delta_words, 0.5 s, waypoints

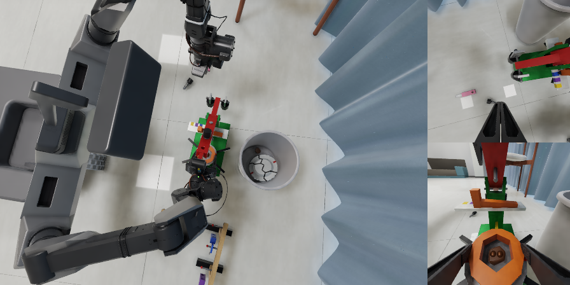R -33 883 92, 20 56 81, 97 0 -24, 73. L -31 761 391, 4 100 -4, -36 -2 -93, 0. Camera 1080, 0 99 16, 100 0 0

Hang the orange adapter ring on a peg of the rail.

R left 1 up 34 near 25 tipnear 2 ccw 2 tipright 3 close 41 L left 14 near 9 tipaway 6 cw 10 open 39
